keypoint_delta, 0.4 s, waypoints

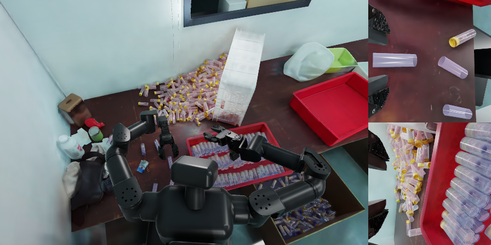R 151 1061 675, -51 54 66, -80 -1 -61, 46. L -86 1200 565, 13 84 -53, -97 0 -24, 48. Camera 1234, 0 82 57, 100 0 0

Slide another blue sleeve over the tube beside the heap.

R500500500500500500500500500 L500515496511500502492499497
